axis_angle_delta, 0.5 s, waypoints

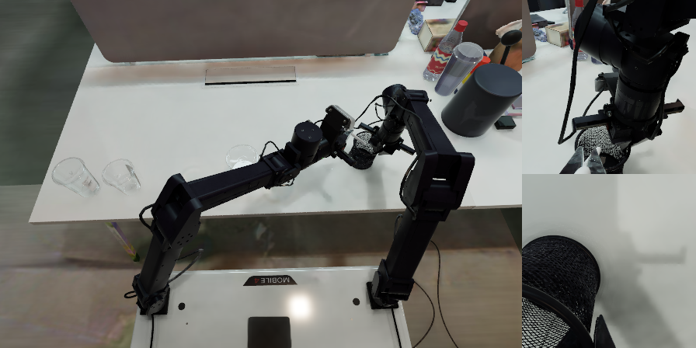R 406 -359 82, 7 -6 -100, -63 -78 0, 5. L 375 -225 234, 57 -80 -19, -81 -58 4, 7. Camera -101 2 866, 49 1 -87, -2 -100 -2

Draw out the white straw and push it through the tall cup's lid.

right position: 0.0 0.0 0.0; gripper: 0.0
left position: -1.4 2.0 2.9; rotation: 0.76 0.65 0.00 2.1; gripper: 0.0
